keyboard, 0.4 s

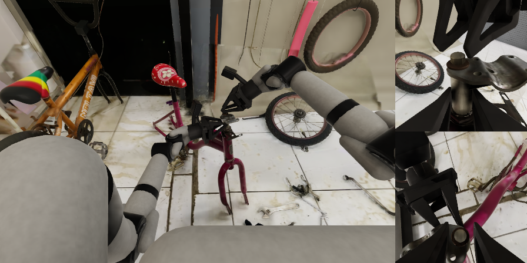R 83 444 531, -71 70 3, 26 22 94, 27. L 78 497 510, 95 -5 31, 28 -27 -92, 21. Base. Camera 923, -2 73 69, 100 3 0

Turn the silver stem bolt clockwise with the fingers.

R> f6 s2 x27 L> d1 x6 B 0 0 0.1
